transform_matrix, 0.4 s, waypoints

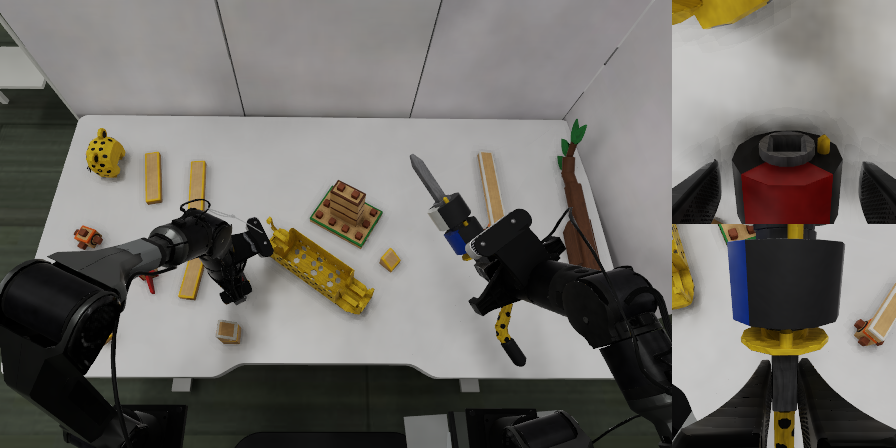R 230 -229 254, 48 21 -85, 59 -79 14, 14. L 275 191 31, -1 0 -100, -87 -49 0, 76. Camera 4 -2 856, 43 -1 -90, 2 -100 2
right matrix: 0.648 0.594 0.477 0.230 0.574 -0.793 0.207 -0.229 0.500 0.140 -0.855 0.254; gripper: 0.014
left matrix: 0.485 -0.874 -0.006 0.275 -0.874 -0.485 0.002 0.191 -0.004 0.004 -1.000 0.031; gripper: 0.076

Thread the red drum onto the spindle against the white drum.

right matrix: 0.648 0.594 0.477 0.230 0.574 -0.792 0.207 -0.229 0.501 0.140 -0.854 0.254; gripper: 0.000
left matrix: 0.485 -0.875 0.004 0.277 -0.875 -0.485 0.004 0.191 -0.001 -0.006 -1.000 0.029; gripper: 0.077
